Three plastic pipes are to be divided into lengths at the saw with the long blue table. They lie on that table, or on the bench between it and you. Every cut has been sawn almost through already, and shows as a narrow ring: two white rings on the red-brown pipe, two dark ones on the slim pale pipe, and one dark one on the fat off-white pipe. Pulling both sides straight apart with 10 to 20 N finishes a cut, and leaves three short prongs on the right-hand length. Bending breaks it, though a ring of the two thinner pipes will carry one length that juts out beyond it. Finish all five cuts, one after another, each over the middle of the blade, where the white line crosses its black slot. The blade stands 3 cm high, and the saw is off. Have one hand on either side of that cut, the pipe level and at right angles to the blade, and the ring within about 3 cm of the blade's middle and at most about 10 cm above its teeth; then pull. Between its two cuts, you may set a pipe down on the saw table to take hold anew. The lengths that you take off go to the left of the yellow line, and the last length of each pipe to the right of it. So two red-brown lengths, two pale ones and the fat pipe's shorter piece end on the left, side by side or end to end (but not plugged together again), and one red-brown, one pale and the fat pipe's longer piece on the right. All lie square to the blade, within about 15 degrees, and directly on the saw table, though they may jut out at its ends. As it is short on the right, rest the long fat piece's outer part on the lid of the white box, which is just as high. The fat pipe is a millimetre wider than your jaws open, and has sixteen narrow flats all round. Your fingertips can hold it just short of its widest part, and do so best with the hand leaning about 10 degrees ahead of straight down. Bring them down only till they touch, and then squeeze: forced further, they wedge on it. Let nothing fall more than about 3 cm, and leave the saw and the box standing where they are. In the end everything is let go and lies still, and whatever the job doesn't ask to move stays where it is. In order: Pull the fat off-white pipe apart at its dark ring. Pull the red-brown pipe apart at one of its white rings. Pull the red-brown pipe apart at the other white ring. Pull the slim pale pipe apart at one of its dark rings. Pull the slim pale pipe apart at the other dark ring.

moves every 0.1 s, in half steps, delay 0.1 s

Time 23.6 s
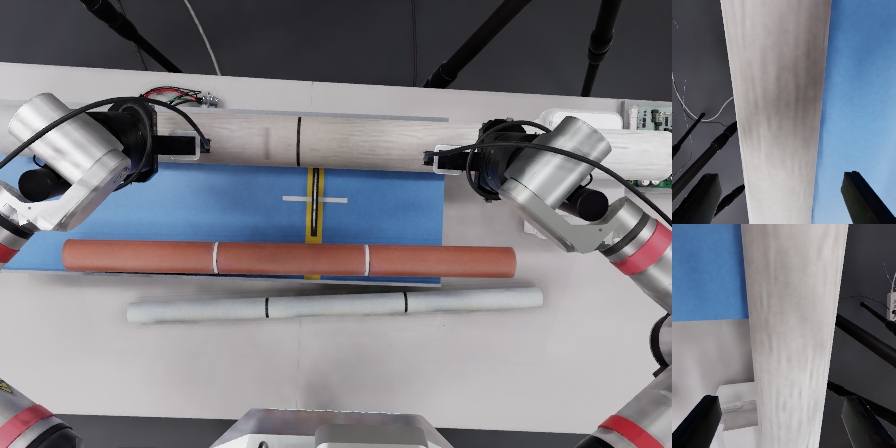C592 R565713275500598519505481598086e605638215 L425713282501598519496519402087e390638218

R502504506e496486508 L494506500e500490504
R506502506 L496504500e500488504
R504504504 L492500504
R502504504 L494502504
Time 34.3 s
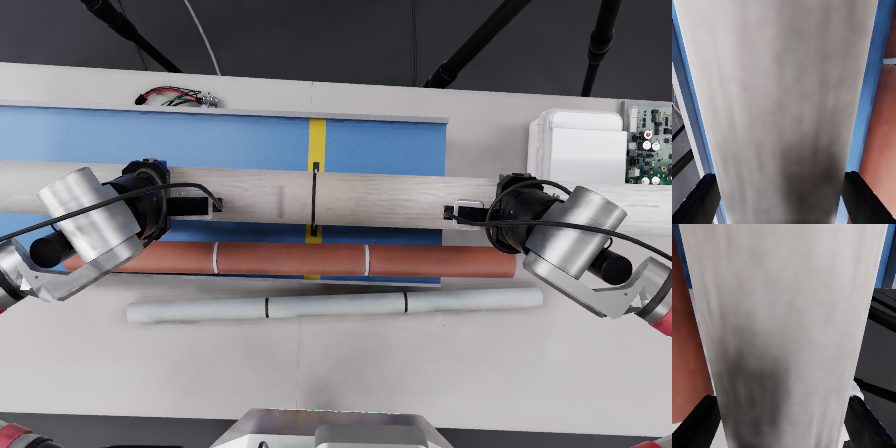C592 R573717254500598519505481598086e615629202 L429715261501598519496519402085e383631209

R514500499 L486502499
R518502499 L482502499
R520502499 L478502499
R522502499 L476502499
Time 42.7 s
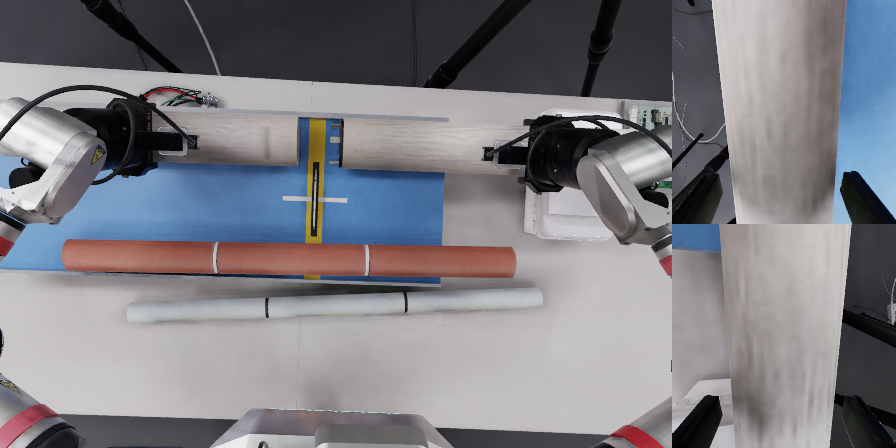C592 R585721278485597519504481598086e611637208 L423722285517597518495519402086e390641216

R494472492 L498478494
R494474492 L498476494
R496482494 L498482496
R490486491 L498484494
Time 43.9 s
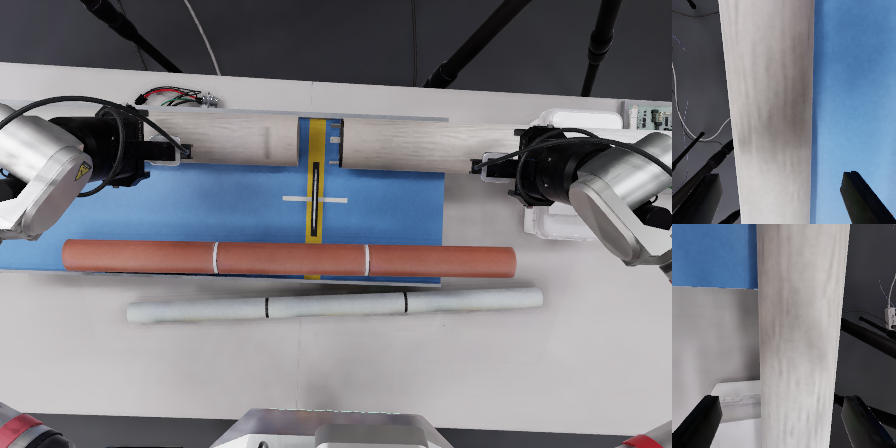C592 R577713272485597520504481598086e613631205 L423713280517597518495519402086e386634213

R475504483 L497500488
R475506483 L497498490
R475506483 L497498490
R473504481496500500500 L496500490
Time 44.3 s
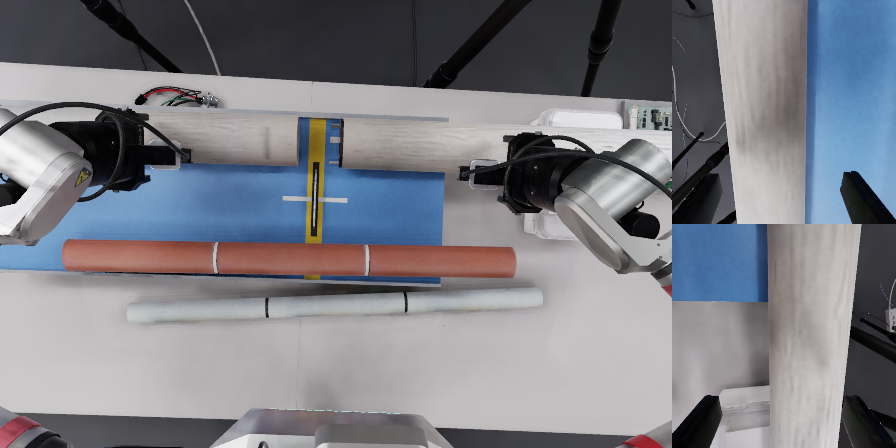C592 R572714269485597520504481598086e613631205 L423713279517597518495519402086e385633212

R471504481 L497500490
R481504489 L498500492
R483506489 L498500492498498500500
R477506485496500500500 L497502488
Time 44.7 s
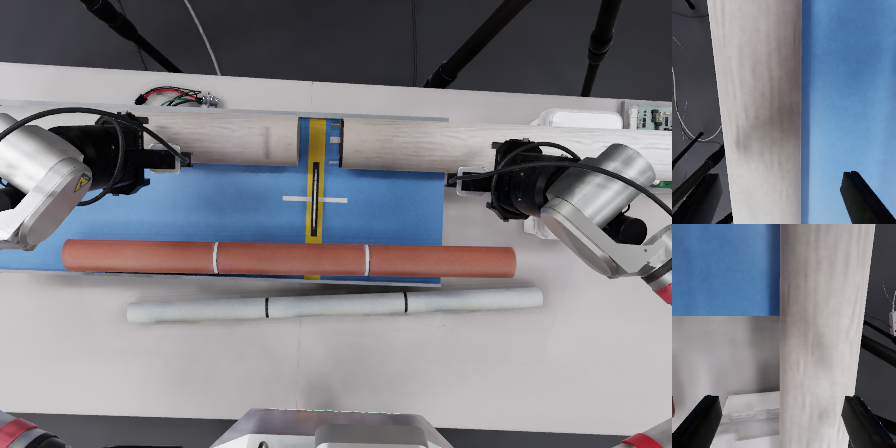C592 R568714267485597519505482598086e613632206 L423713277517597518496519402086e385633211

R471506481 L497502486496500500500
R473504483496500500500 L497502486
R473504481e494518504 L495502486
R473504481496498500500e494518504 L497502486
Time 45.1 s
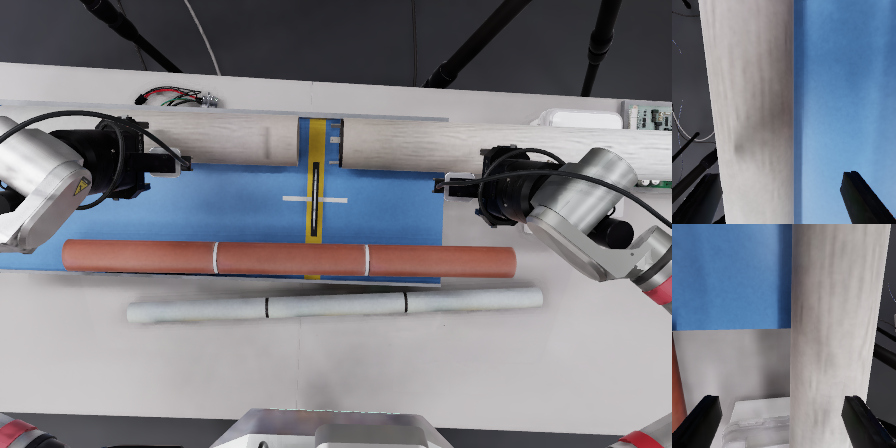C592 R563715264485598516504484599086e612633207 L423713275517597517496518402086e384632210

R473506481494498500500 L497502486496500502500
R477504487 L497502490
R477504487498500500492 L497504486496500500492
R475506483496500500492 L499504480496500500492
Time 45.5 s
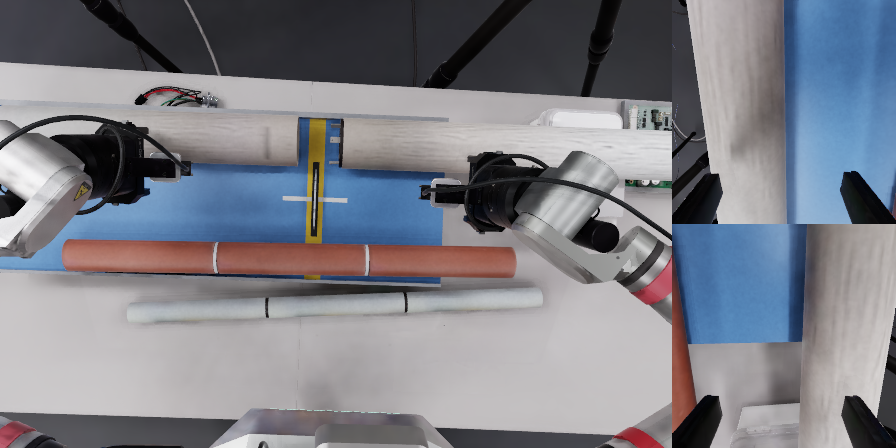C592 R558715261485598514504486599083e610636209 L423713273517597515496516401083e384632209

R473506481494500500495 L497506476496500500495
R473504483 L497506476496500500500
R473504483496498500500 L497506474494498500500
R473504481 L497506474
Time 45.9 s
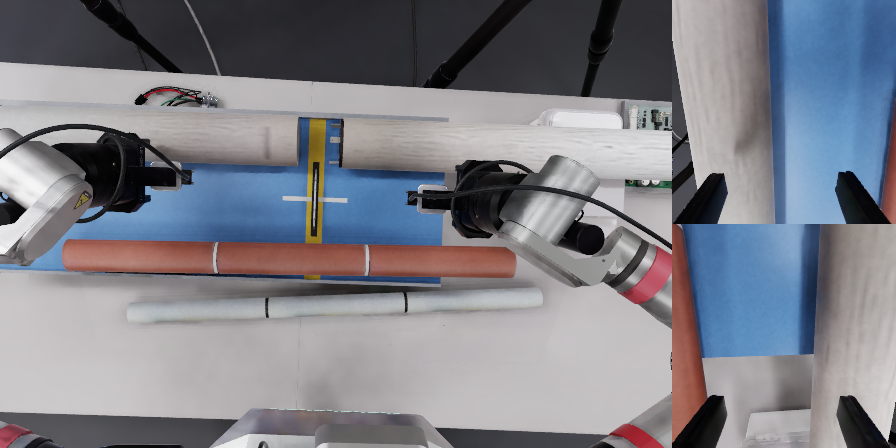C592 R553716258485598511504489599078e609637210 L423714269517598512496513401078e383631208

R473504481496500500500 L497506476494500500500
R477504485 L497504480
R477504485496500500500 L497504480
R477504483 L497504476496500502500
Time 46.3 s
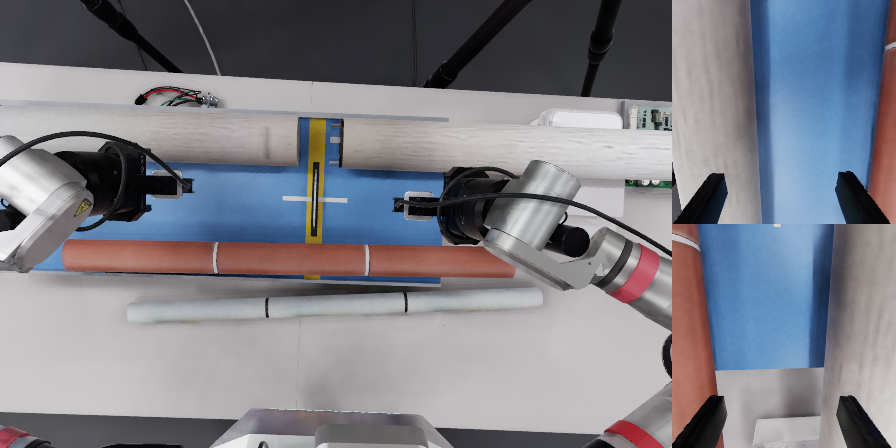C592 R548716255484598509504491600078e607639212 L423715265517598510496511401078e382630207

R473504483496498500500 L495506474494500502500
R473506483 L497506476
R473504481496500500500 L497506476494500500500
R475504481494500498500 L497504476494500500500
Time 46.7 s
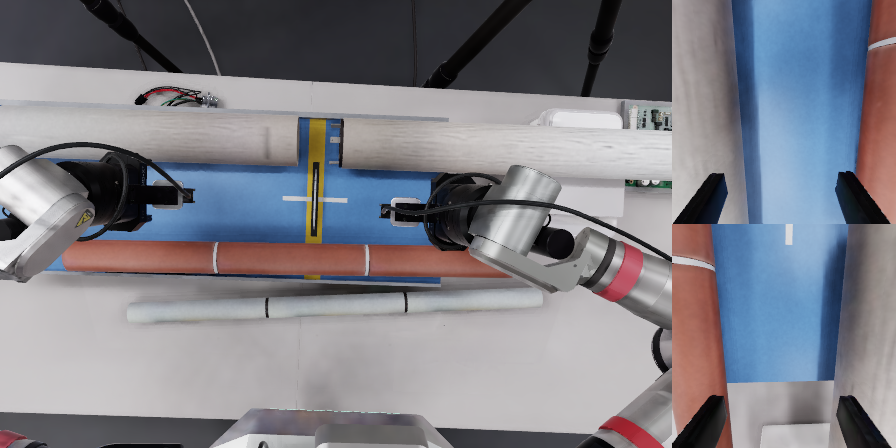C592 R543717252484599507504494600078e605640214 L423716261516598507496508400078e382628206

R473504483 L495504476
R477504485 L497504478496500500500
R479504485496498500500 L497506478494500500500
R477504483 L497506476494500500500
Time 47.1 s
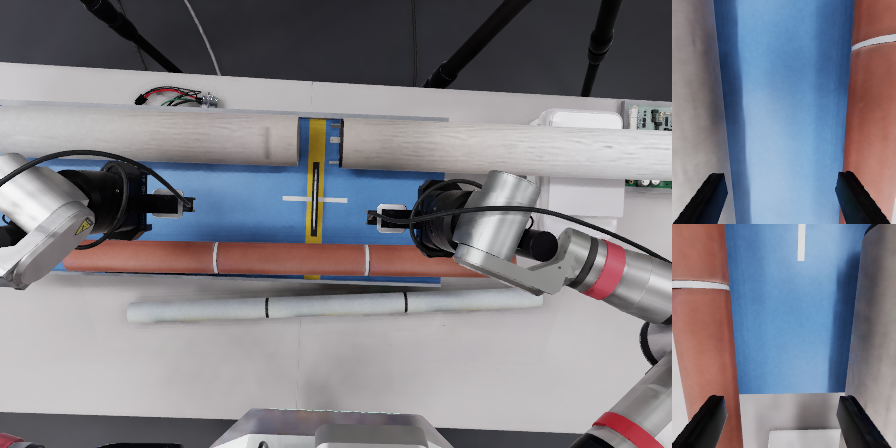C592 R539717250485599505503496600078e603642216 L423716257517598505496505400078e381627205

R473504483496500500500 L497506474494500502500
R473504481e485496517 L497504476
R473504483496500500500e485492519 L497504476496500500500
R475504483 L497506474494498500500
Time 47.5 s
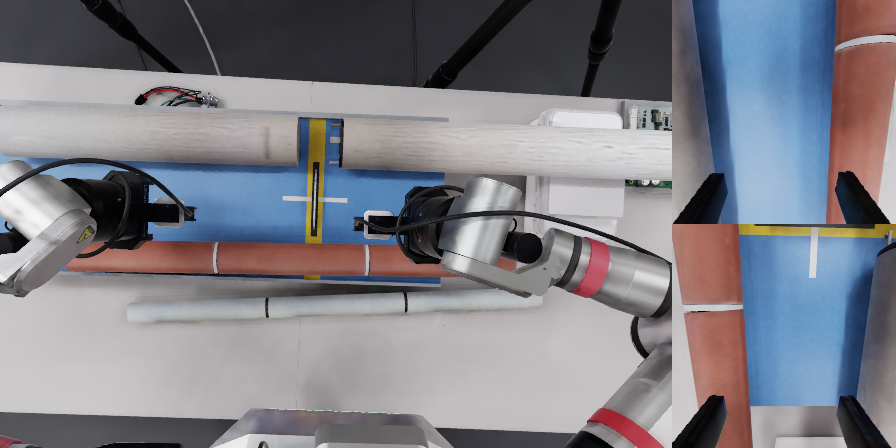C592 R533718247484599503504498600078e600643219 L423717253516599502496503400078e381626204

R475504483496500500500 L497506474494498500500
R479504485 L497504480
R479504485496498500500 L497504480496500500500
R477504483 L497504478
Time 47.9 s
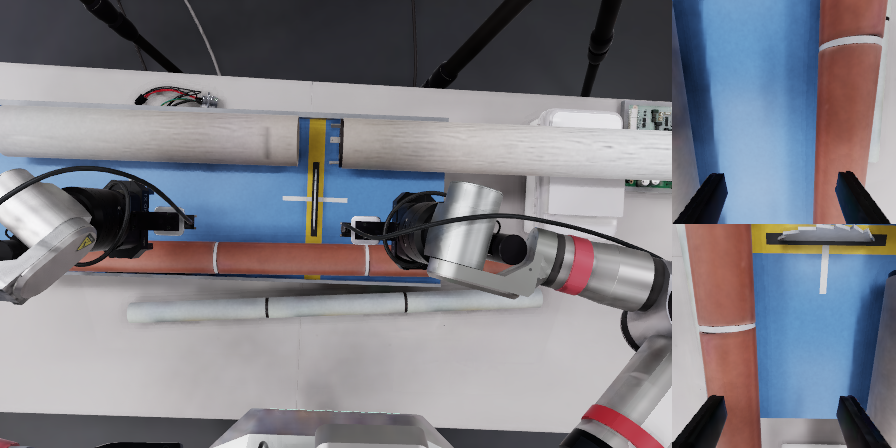C592 R529718244484599500503500600078e597643221 L423718249516599500497500400078e380625203

R475504481494500500500e479494519 L497504476494500502500
R473504481e479490519 L497504476494500502500
R475504485496500498500 L499504478
R475504483 L497504478496500500500
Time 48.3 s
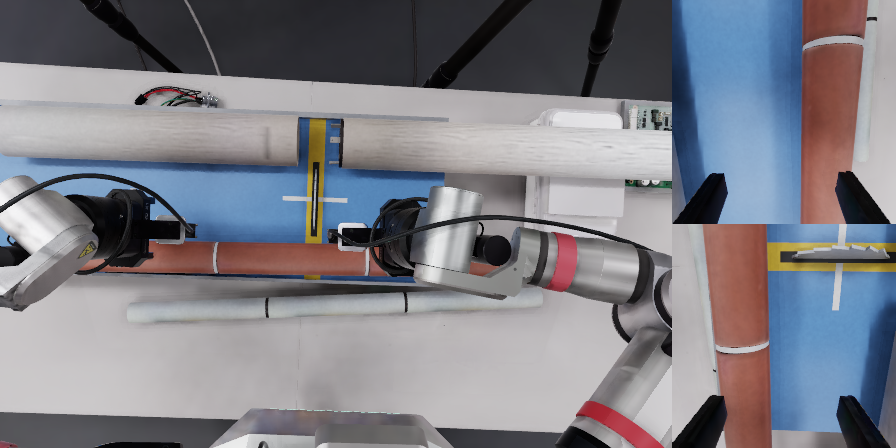C592 R523718241484599498503503600078e594643224 L423718245516599497497498400078e380625202

R475504483496500500500 L497504476494500500500
R479504485 L497504480
R481504485496500498500 L497504480496500500500
R481504485e481490515 L497504482
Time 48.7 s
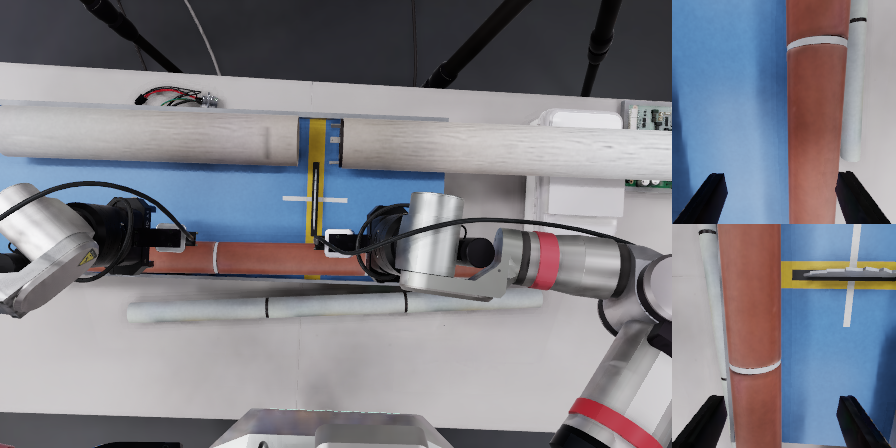C592 R519719238484599495503505600078e590644226 L423719242516599495497495400078e380624201

R479504487e481488515 L497504482496500500500
R483504489498498500500 L497502484
R483504487 L497502486
R485504489496500500500 L497502486496500502500
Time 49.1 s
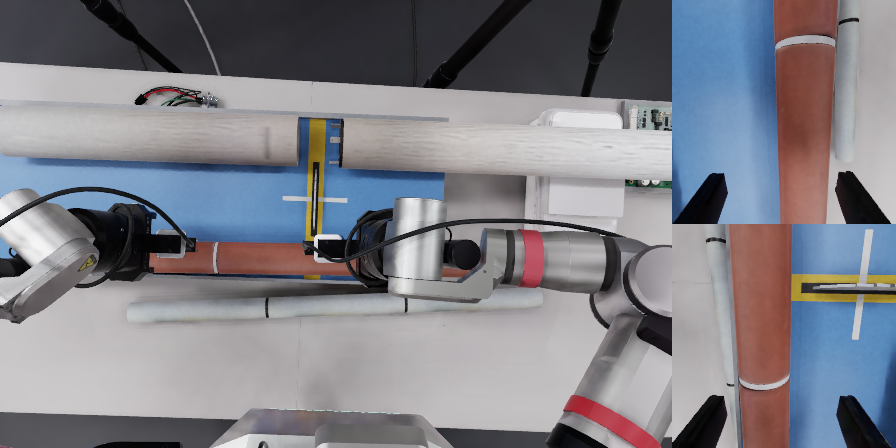C592 R515719236484599494503506600078e587644229 L423719239516598493497494400078e379623200

R487502489 L497502488
R490502491e487490511 L499502490
R490502493e485488511 L499502490
R490502493 L497502490
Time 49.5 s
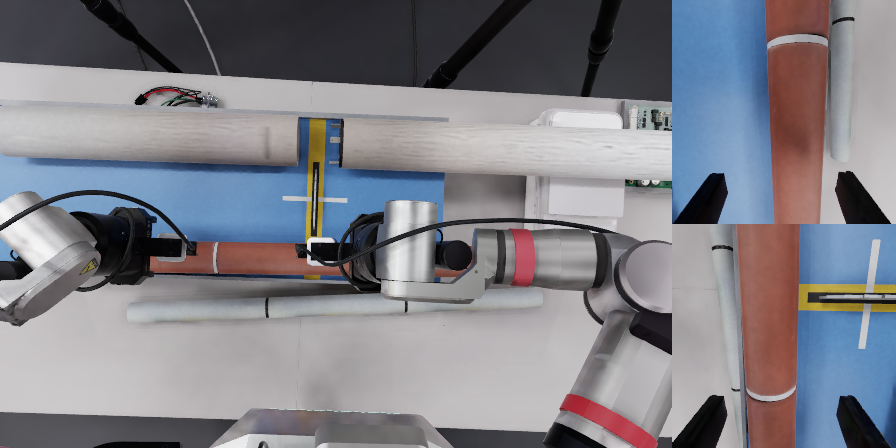C592 R513719235484598493503507600078e584643230 L423720238516598492497493400078e379623200

R492504490496500498500 L496502490498498500500
R494504492 L497502490
R494502494 L497502490
R494502494 L498502492
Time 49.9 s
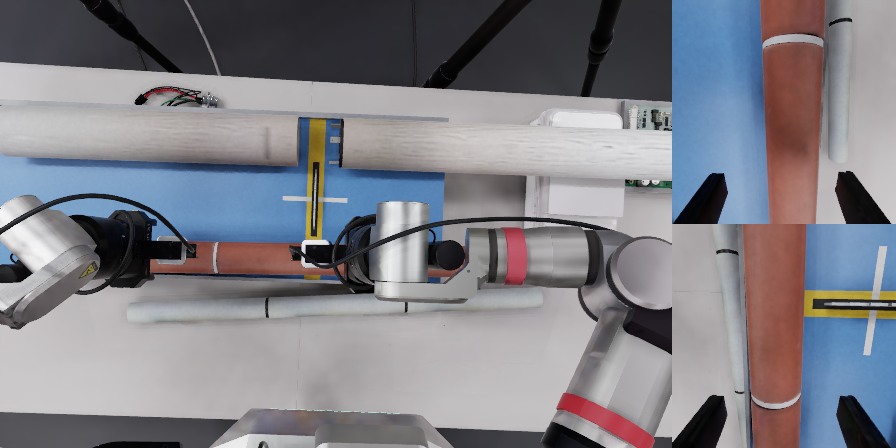C592 R511720234484598492503509600078e583643231 L423720236516598492498492400078e379622200

R496502494 L498502492
R496502494e494488506 L498500492
R496502494e492488506 L498500492
R496502494 L496502494
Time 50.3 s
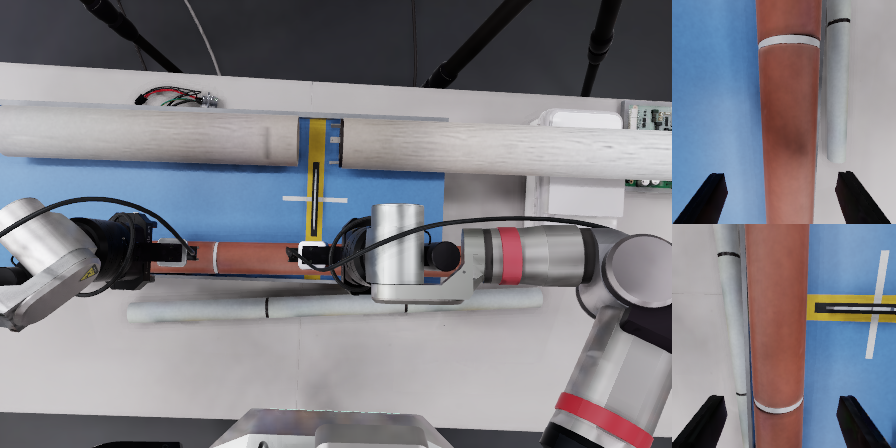C592 R510720233484598492503509600078e581642232 L423720236516598492498492400078e379622200

R496504494 L496502492
R496502494 L496502492
R496502494 L498502492
R496502494 L498500494
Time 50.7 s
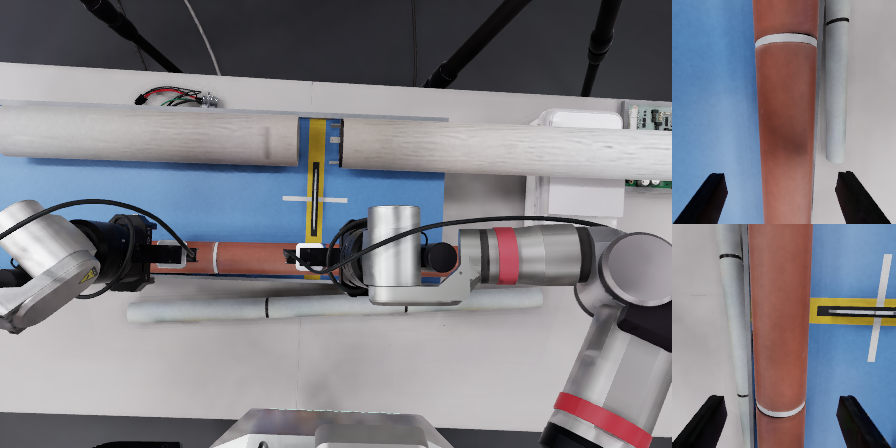C592 R509720232484598492503509600078e580642232 L423720235516598492498492400078e379622199

R496502494 L498500494
R496502494 L498502492
R496502494 L498502492
R498502496 L498500494
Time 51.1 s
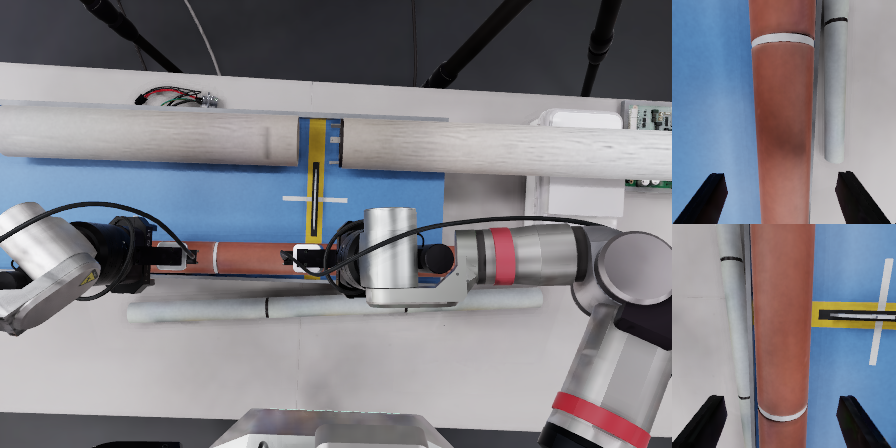C592 R508720232484598492503509600078e580643232 L423720234516598492498492400078e379621199

R500502496
R500502496
hold
hold
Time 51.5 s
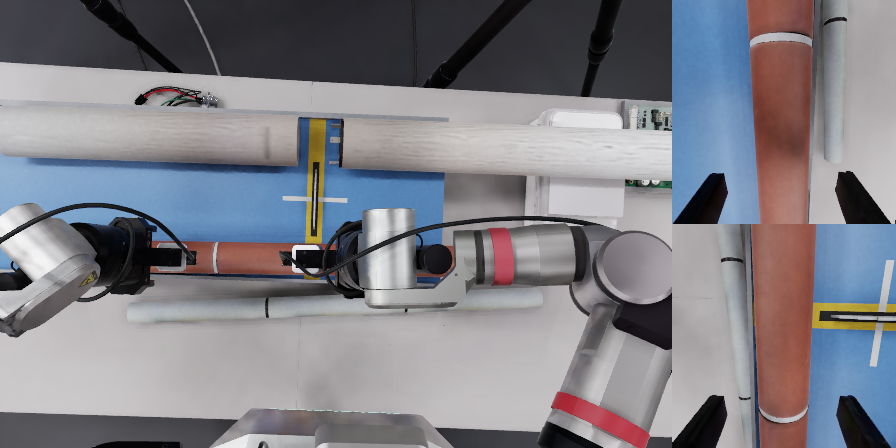C592 R508720232484598492503509600078e579643232 L423720234516598492498492400078e379622199

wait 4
R496512500 L500512500
R494522498 L502522500
R494524498 L502524500
R496518498 L502518500
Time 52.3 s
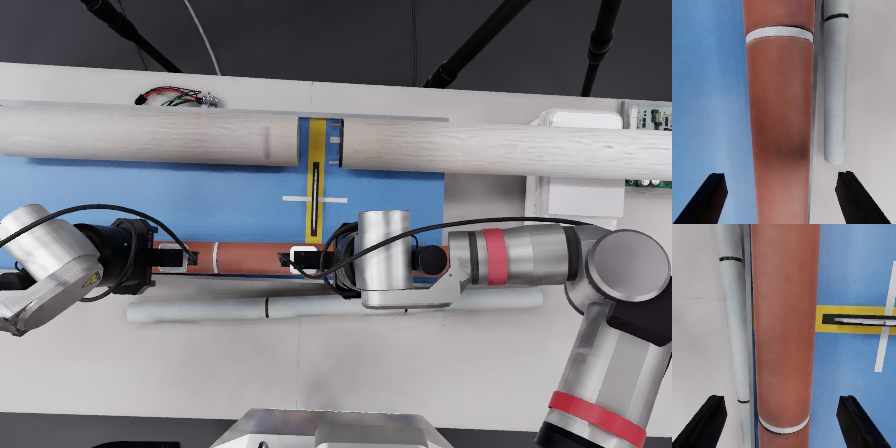C592 R507723231484598492503509600078e578644232 L423724234515598491498492400078e379624199

R498518498 L502518500
R498518498 L504518500
R498518498 L502516498
R498516498 L502516500
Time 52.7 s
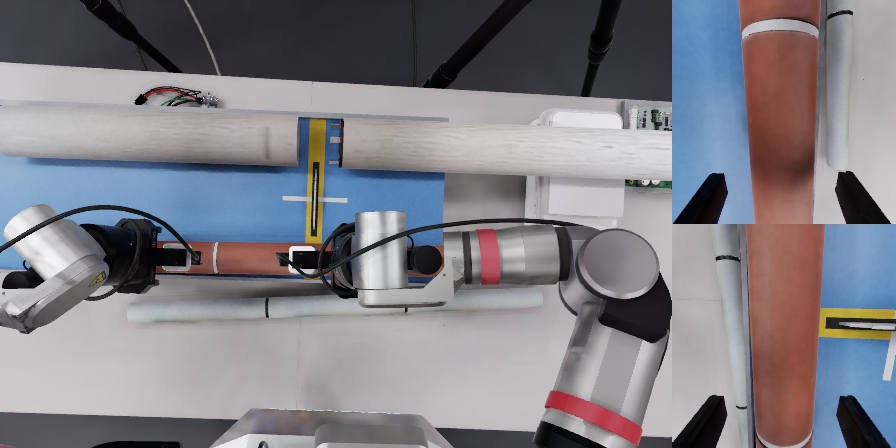C592 R506726231484598492503509600078e577646232 L423727233515598491497492400078e379627200

R498516498 L502514500
R498514498 L504512500
R498512498 L502512500
R498512498 L502512500
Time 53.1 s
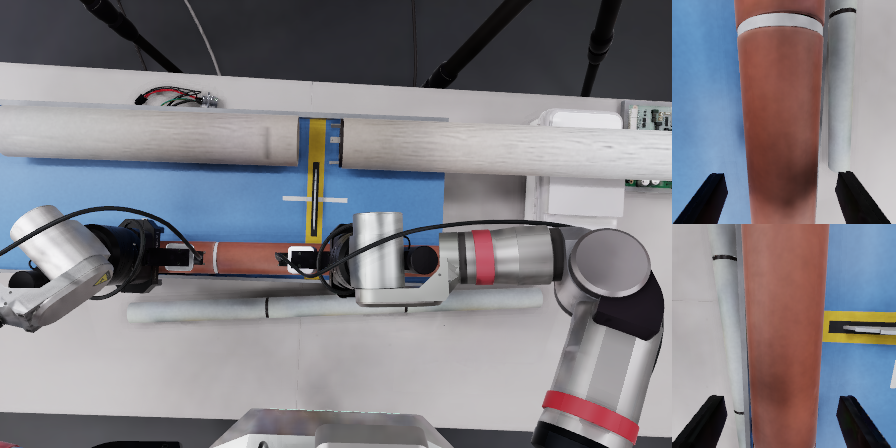C592 R505729231484598492503509600078e576648232 L423729233515598491498492400078e379629200

R498510500 L502510500
R500508500 L502506500
R500508500 L500506500
R500508498 L500508500
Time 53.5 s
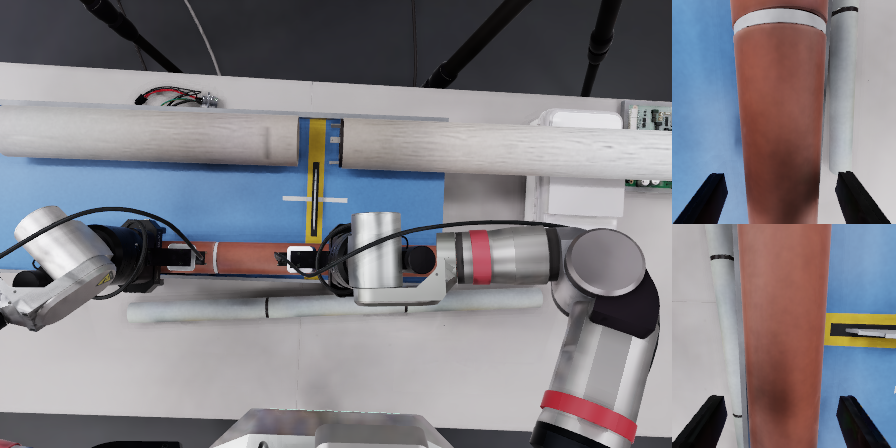C592 R505730231484598492503509600078e575649232 L423731233515598491498492400078e379630200

R500508498 L502508500
R500508498 L502506500
R500508500 L502506500
R500508500 L502508500
